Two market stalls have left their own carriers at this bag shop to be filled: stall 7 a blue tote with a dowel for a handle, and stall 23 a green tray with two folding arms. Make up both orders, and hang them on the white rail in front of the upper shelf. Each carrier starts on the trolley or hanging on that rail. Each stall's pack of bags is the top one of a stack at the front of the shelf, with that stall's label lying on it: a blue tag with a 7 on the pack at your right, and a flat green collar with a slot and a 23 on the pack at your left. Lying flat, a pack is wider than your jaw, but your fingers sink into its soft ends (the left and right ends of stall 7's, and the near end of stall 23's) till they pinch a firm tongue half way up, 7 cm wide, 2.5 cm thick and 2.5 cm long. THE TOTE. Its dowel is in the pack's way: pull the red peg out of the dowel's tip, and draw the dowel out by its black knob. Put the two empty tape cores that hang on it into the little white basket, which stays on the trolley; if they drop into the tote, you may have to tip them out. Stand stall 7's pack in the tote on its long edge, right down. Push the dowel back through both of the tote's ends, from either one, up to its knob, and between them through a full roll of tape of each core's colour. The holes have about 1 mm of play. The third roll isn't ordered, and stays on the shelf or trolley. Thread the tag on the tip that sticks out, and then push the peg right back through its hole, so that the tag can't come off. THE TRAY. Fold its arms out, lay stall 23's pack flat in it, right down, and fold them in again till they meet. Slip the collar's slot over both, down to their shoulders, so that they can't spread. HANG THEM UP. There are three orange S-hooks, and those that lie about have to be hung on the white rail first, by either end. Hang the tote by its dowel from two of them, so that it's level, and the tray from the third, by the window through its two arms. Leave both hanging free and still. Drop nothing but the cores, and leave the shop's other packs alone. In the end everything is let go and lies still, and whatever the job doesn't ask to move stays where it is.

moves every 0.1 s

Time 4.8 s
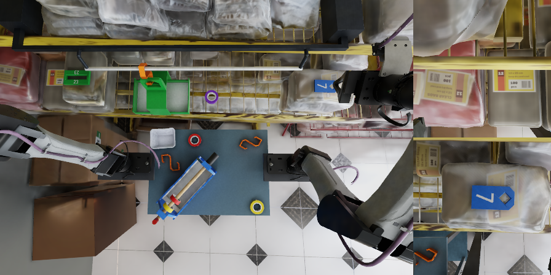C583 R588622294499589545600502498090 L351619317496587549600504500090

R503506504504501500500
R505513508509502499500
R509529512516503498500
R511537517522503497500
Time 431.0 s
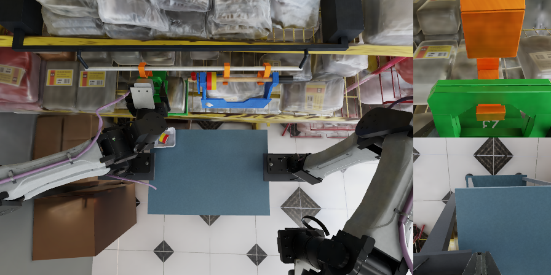C583 R548643198491598483400491502000 L456647307501527596600501499064

hold
L500498500
L500498500
L500498500
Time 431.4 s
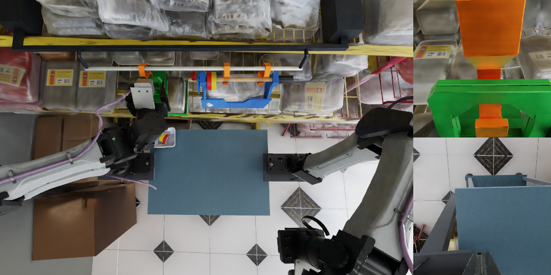C583 R548643198491598483400491502000 L457647307501527596600501499064

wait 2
L499498500
L499498500
L499501500
L500503501
L499505501
L499508501
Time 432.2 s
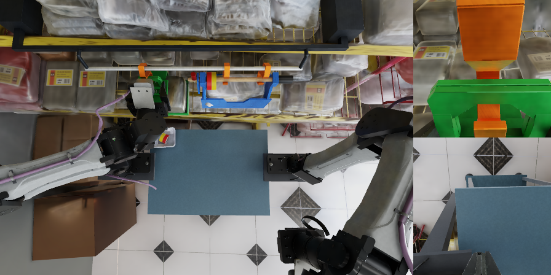C583 R548643198491598483400491502000 L457647307502526597600499499064

L499512501
L499513501
L499513501
L499512501
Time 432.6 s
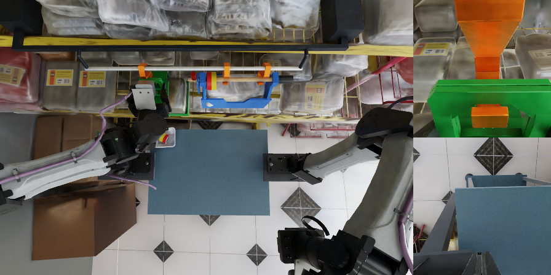C583 R548643198491598483400491502000 L457650307501526596600500499064

L499509501
L499506501
L498504501
L498504501
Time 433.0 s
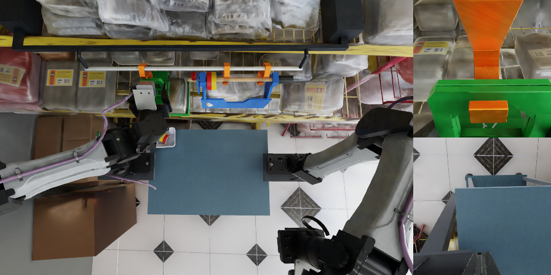C583 R548643198491598483400491502000 L457650307502526597600499499064

L498505500
L498505500
L498505500
L499504500
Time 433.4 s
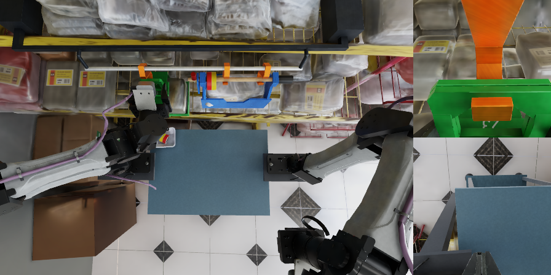C583 R548643198491598483400491502000 L457651307501526597600499499064

L499502500
hold
hold
hold
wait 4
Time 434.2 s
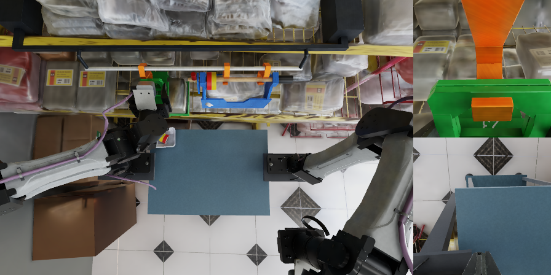C583 R548643198491598483400491502000 L457651307501526597600499499064

L499501500499500500525
L499501500499500500525
L500502500499500500522
L502508498497502503500
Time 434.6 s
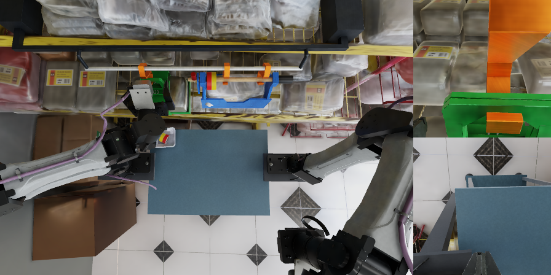C583 R548643198491598483400491502000 L456648308499522597600495502087

L503511498496503505500
L502510498496503504500
L502509498496503504500
L503508498497503503500
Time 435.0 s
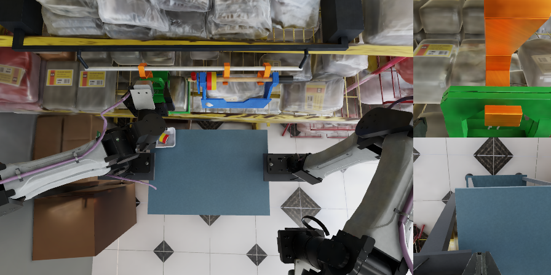C583 R548643198491598483400491502000 L456650307500524597600498501087

L502506499498502502500
L502503499
hold
hold
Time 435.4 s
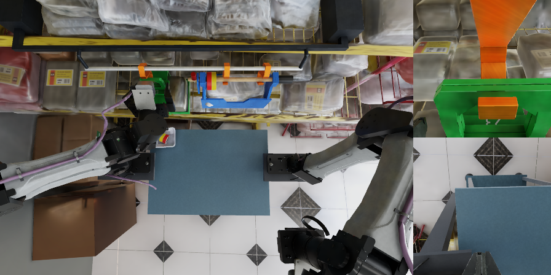C583 R548643198491598483400491502000 L456651307501526597600499500087

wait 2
L499500496
L498500491
L498500488
L496498487
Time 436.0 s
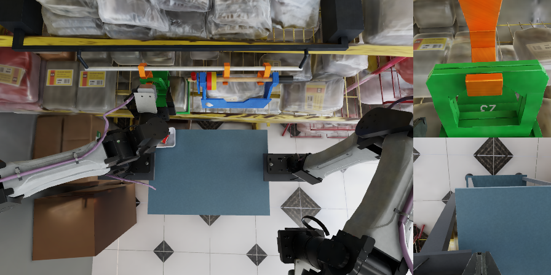C583 R548643198491598483400491502000 L457652304503527596600501497087

L493496487501496500500
L492494486501496500500
L491493485501495499500
L489494484501495499500
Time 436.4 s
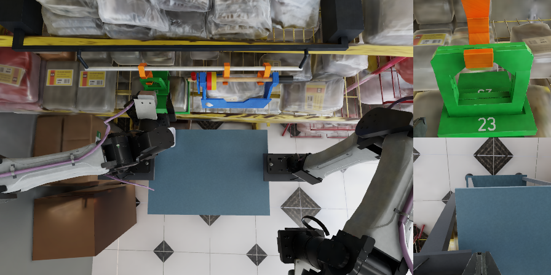C583 R548643198491598483400491502000 L458652300504528596600500496087

L489494485502494499500
L488494486502494499500
L488494487503494499500
L488493488503495499500
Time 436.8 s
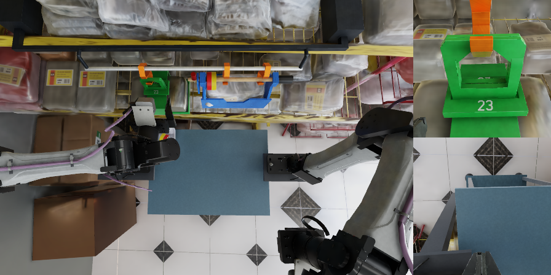C583 R548643198491598483400491502000 L458651295504529596600497497087

L489492489504495499500
L489491490504496499500
L491491490504497501500
L491491491504498502500
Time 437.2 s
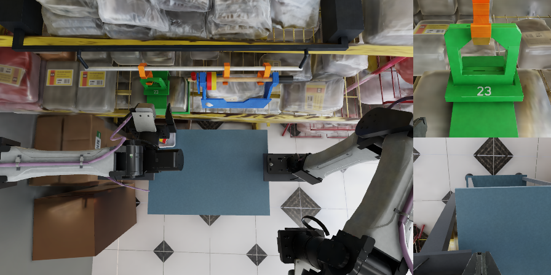C583 R548643198491598483400491502000 L458651290503530595600497498087

L492490493505498502500
L492490495505498502500
L492490498505498502500
L493490500505499502500
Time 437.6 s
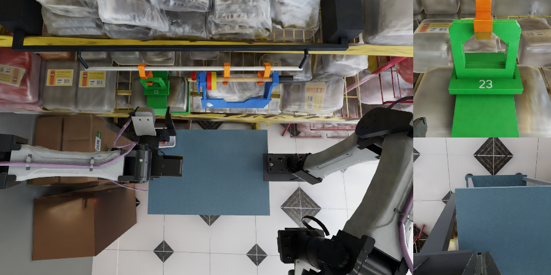C583 R548643198491598483400491502000 L457650288501530595600497500087

L493490501505499502500
L495491501505500503500
L496491501505501503500
L497491501505501503500
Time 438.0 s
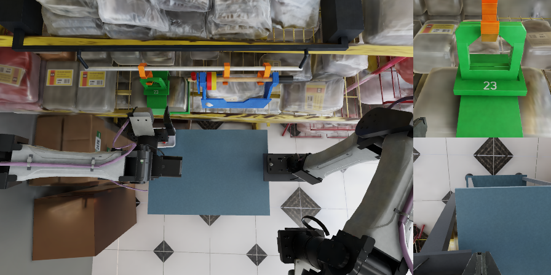C583 R548643198491598483400491502000 L456650288501529596600497500087

L498492501504501503500
L498494501
L499497501
hold
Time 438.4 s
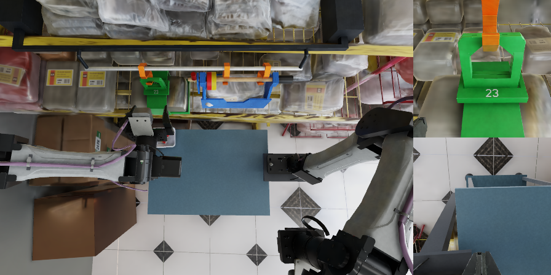C583 R548643198491598483400491502000 L456648289501526597600499500087

hold
hold
hold
hold
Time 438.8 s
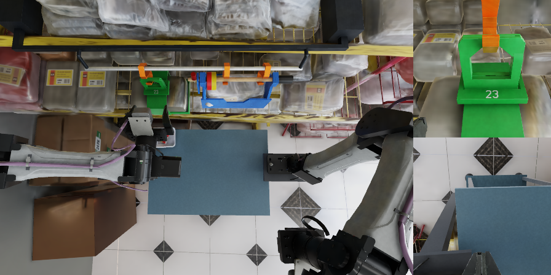C583 R548643198491598483400491502000 L456648289501525597600499499087

hold
hold
hold
hold
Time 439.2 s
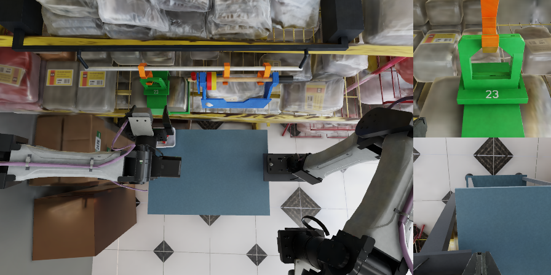C583 R548643198491598483400491502000 L456648289501525597600500499087

hold
hold
hold
hold
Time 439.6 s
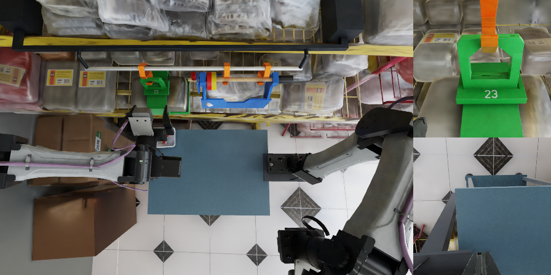C583 R548643198491598483400491502000 L456648289501525597600499499087

hold
hold
hold
hold
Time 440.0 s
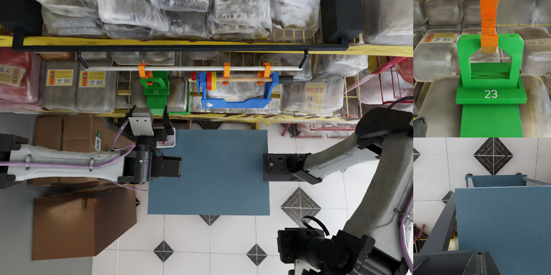C583 R548643198491598483400491502000 L456648289501525597600499499087

done
